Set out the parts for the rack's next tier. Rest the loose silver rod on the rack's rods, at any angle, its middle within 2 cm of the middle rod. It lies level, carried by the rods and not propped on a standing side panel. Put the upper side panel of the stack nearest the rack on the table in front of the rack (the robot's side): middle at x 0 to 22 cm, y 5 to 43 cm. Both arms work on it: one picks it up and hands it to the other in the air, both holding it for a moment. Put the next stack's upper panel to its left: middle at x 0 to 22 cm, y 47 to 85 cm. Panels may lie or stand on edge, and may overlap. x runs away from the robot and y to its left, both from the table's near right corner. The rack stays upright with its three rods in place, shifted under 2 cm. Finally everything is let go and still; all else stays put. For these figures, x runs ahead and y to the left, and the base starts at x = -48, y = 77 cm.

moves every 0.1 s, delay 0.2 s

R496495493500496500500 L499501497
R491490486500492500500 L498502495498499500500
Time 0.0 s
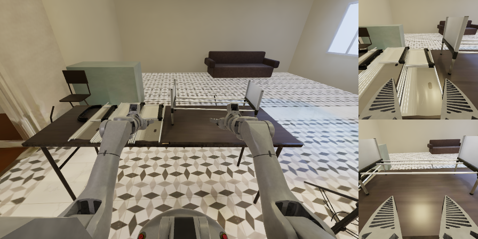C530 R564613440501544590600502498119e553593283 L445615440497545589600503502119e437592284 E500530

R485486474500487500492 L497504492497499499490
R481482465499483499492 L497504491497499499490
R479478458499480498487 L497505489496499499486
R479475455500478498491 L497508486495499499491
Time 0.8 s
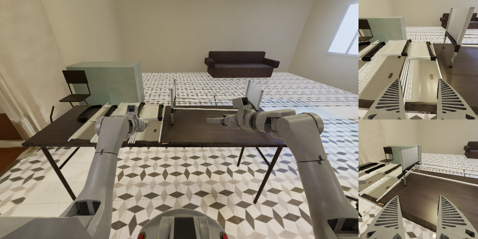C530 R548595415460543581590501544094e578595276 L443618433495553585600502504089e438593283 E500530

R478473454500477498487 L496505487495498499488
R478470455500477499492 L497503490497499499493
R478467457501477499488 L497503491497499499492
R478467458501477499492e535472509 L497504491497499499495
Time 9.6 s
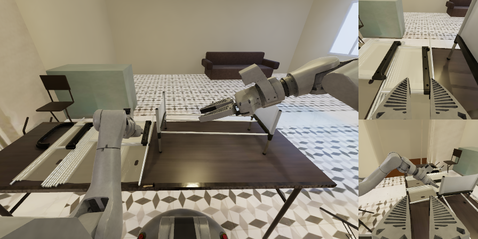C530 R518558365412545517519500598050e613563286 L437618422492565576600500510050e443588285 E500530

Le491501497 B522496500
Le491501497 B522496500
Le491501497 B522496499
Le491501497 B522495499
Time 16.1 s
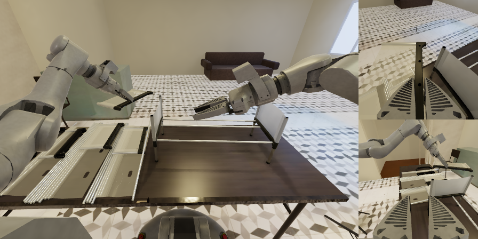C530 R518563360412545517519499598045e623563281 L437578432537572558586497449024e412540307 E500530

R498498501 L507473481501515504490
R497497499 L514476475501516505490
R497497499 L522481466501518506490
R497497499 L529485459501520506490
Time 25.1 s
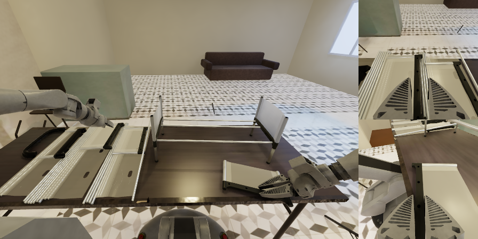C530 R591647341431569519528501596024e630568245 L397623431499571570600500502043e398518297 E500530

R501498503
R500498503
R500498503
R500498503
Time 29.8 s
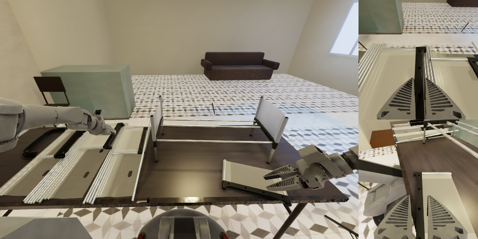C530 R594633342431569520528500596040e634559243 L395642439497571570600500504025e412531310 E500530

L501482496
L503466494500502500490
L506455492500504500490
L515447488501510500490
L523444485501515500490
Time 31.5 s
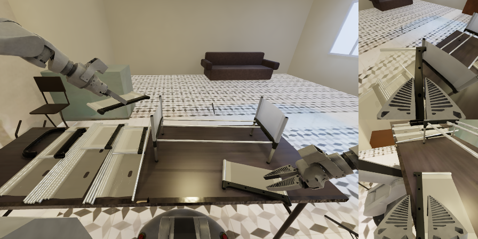C530 R594633342431569520528500596040e634559243 L437574413548572550572500430025e395499287 E500530

L542493454499515500490
L541497454500513501490
L542498453500512500490
L542499453500511500490
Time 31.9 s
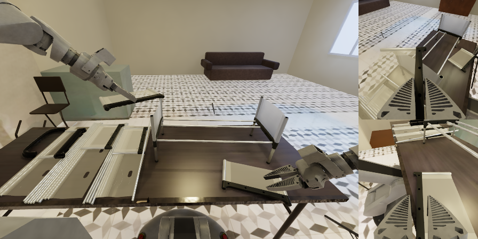C530 R594633342431569520528500596040e634559243 L455566397559572538554500416025e393497282 E500530

L541499453500511500490
L542499453500512500490
L542499454500512500490
L542499454500512501490
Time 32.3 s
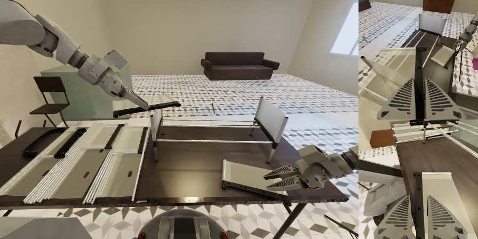C530 R594633342431569520528500596040e634559243 L474566378564572527538500408025e390498276 E500530

L541500454500512501490
L542500453500512500490e500503500
L542507454500512500490e500505504
L540523453498512501490
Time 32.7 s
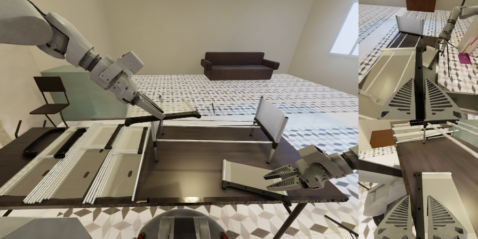C530 R594633342431569520528500596040e634559243 L491565360568572516522501402025e389498275 E500530

L532537462499509501490
L526548471500507500490
L515559483499504500490
L507563492
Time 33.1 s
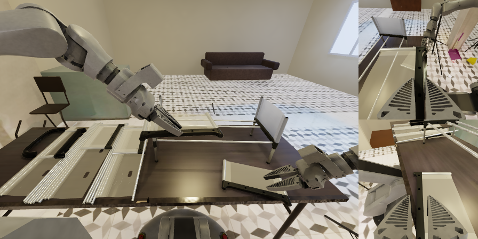C530 R594633342431569520528500596040e634559243 L506575344569572506508501400025e390501278 E500530

L504565495
L504564495
L503564496
L503565496e505533515
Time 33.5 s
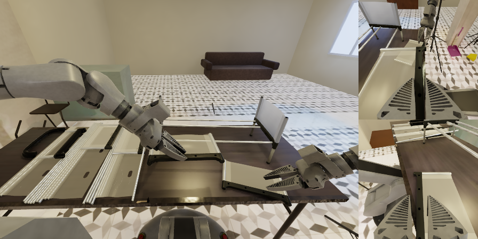C530 R594633342431569520528500596040e634559243 L509600342569572505506501400024e391510284 E500530

L503564496e507535515
L502568492
L502559494
L503549495
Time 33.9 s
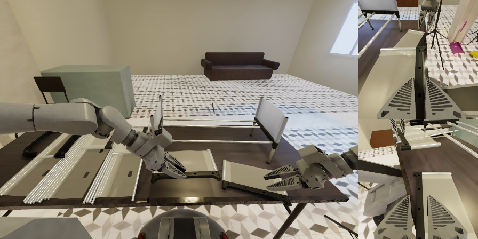C530 R594633342431569520528500596040e634559243 L510625343569572505506501400024e393521290 E500530

L502536497
L501528496
L501519498
L500513498
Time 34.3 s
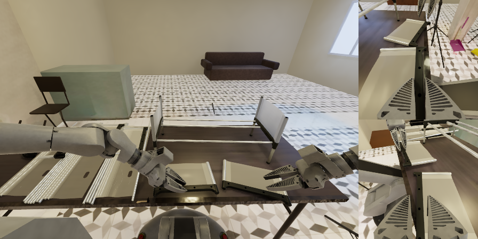C530 R594633342431569520528500596040e634559243 L511642342569572504506500400024e396530295 E500530

L500507499
L499505498
L498504497
L498503497
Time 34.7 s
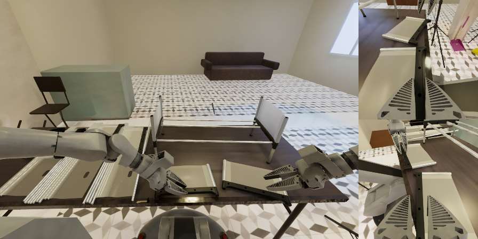C530 R594633342431569520528500596041e634559243 L511646342570571504506500400024e398532296 E500530

L498503497
L498503497
L498503497
L498503497
L498503497
L498503498
L498502499
L498502499
L498502499
L498502499
L498501499
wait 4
L500501500500500500517
L500500500500500500517
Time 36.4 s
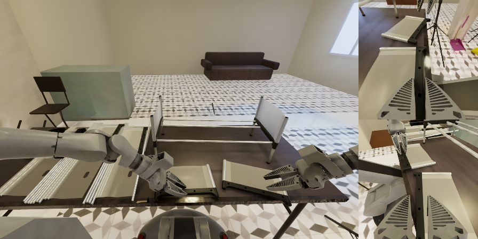C530 R594633342431569520528500596041e634559243 L511647341570572504505500400024e398532296 E500530

L500500500501500500515
L502498503
L502498503
L502498503
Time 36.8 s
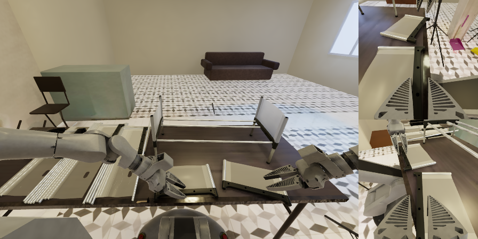C530 R594633342431569520528500596041e634559243 L510647340569572503505500400039e398532296 E500530

L502498503
L499488503
L497479502
L492469506500495502500
L488464510499489504500
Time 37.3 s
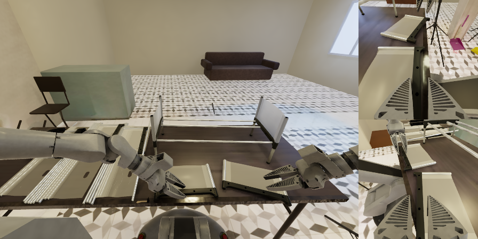C530 R594633342431569520528500596041e634559243 L510646340569572504505500400039e397531295 E500530

L487470514499484506500
L487479515499481508500
L485485515499480508500
L484487515500481507500
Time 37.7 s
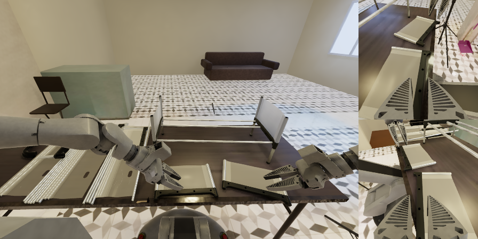C530 R594633342431569520528500596041e634559243 L505635344562577513523498403039e393524290 E500530

L480489518500480505500
L477490521500480503500
L471493526501478501500
L468494529501477500500
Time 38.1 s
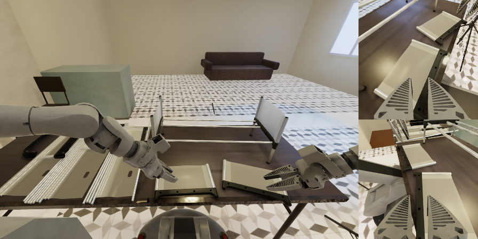C530 R594633342431569520528500596041e634559243 L497632350549583528551499414039e392521288 E500530

L466496531501477499500
L464497533502476498500
L463498532502476498496
L462499531502476498500
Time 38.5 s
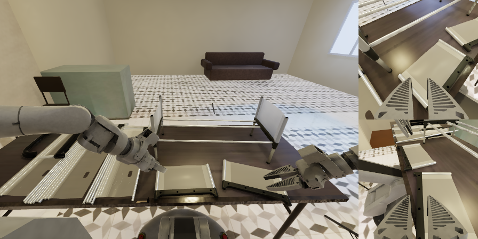C530 R594633342431569520528500596041e634559243 L483631361536583543576500435039e390520284 E500530

L462499531502476498500
L462500531501476497500
L463500531501476497500
L463499531502476498500
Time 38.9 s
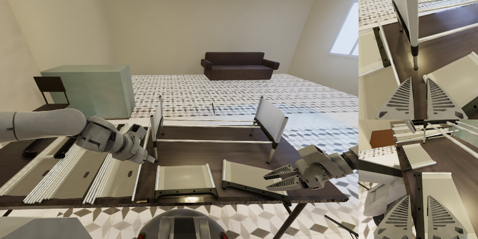C530 R594633342431569520528500596041e634559243 L467631372521581554593499464035e389521282 E500530

L469499527502479498500e503509506
L474498523502482498500e504509506
L482504512500487499500
L488500511500492499500
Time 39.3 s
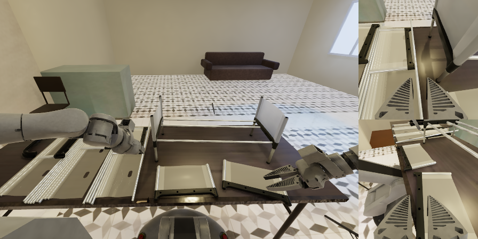C530 R594633342431569520528500596041e634559243 L453631384505580560600498495035e389523284 E500530

L495498508501496499500
L498497504
L501497502
L501497503
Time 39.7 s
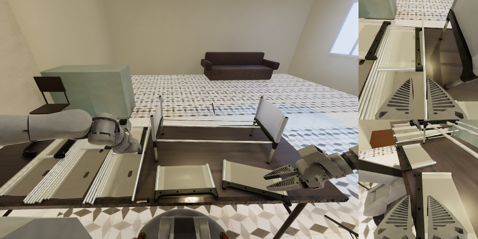C530 R594633342431569520528500596041e634559243 L448632387500580560600497504035e390525286 E500530

L500497503
L500497503
L500497503
L500497503
L500497503
L500498502
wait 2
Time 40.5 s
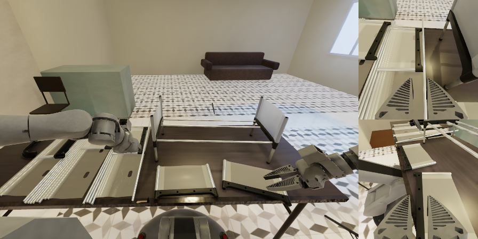C530 R594633342431569520528500596041e634559243 L448632387500580560600497505035e391525286 E500530

hold
L503505505500500500495
L506511510500500500495
L511520516
L514527519
L512526515
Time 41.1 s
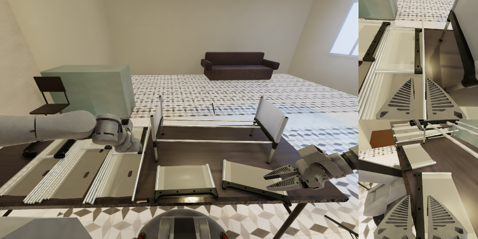C530 R594633342431569520528500596041e634559243 L449634390499579561600497505030e392527289 E500530

L510524509
L506520504
L503518500
L501514499
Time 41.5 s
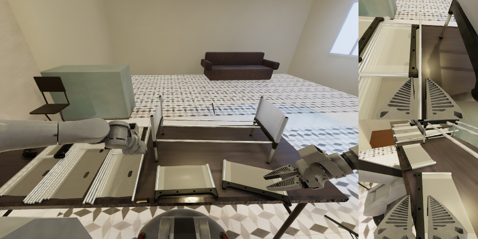C530 R594633342431569520528500596041e634559243 L453643396499579561600497505030e397531296 E500530

L501511498
L501506499
L501503499
L501501499500500500471
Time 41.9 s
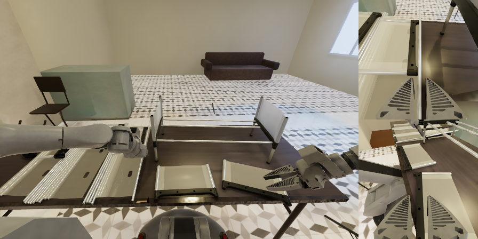C530 R594633342431569520528500596041e634559243 L453648396499580561600497505030e399534297 E500530

L500501499500500500471
L500501499500500500491
L500501499499500500492
L500501499499500500492
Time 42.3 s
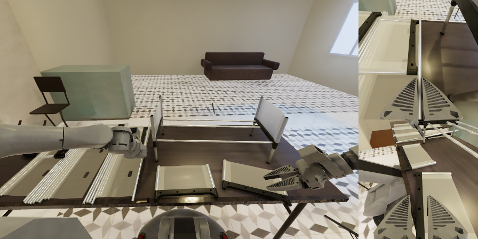C530 R594633342431569520528500596041e634559243 L453648396499580561600497505009e399534297 E500530

L500501499500500500492
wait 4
L498491499
L496482499
L493466501
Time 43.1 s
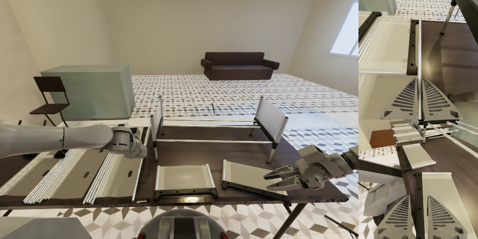C530 R594633342431569520528500596041e634559243 L453648396499580561600497505009e399533297 E500530

L491456502
L491449505
L491447507
L494441510
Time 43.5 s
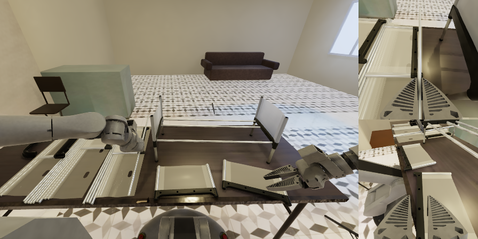C530 R594633342431569520528500596041e634559243 L451636395499580560600497505009e395527293 E500530

L496437513
L497434515
L497434516
L497433516
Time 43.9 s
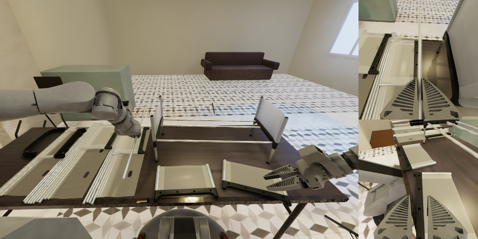C530 R594633342431569520528500596041e634559243 L449614398500580560600496506009e393518290 E500530

L499433516
L501433516
L504433516
L522439517501503500492
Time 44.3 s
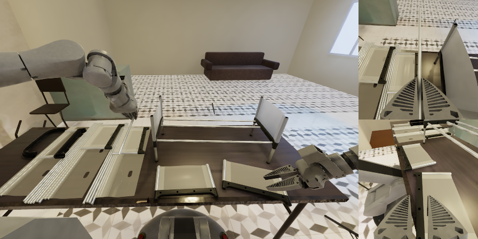C530 R594633342431569520528500596041e634559243 L448590403499580559600496506009e395508290 E500530

L539444519502505500492
L554468515501506501492
L562485512500506501492e539476525
L566494509499506500492
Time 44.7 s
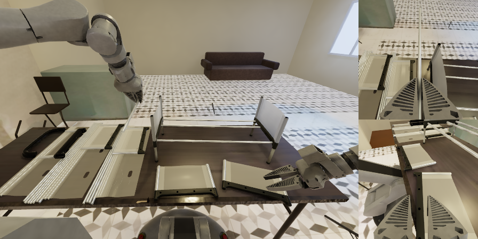C530 R594633342431569520528500596041e634559243 L458571409502581559600496502009e404494296 E500530

L567493510500506500492
L566501508499506500492
L565508507498506500492e549489520
L559523505499505500492e545495517
